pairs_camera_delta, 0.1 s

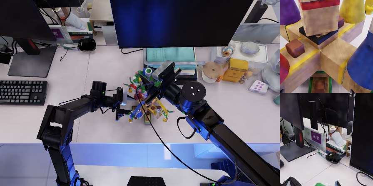R 22 -68 660, -71 -60 36, 70 -64 31, 39. L -32 60 947, 95 14 29, 0 90 -43, 58. Camera 945, -3 -43 -90

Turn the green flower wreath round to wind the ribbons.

R: position x=+8 y=-6 z=+3 rotation rx=+0.9 ry=+11.7 rz=+23.7 grip=+1 | L: position x=+0 y=+0 z=+0 grip=+1
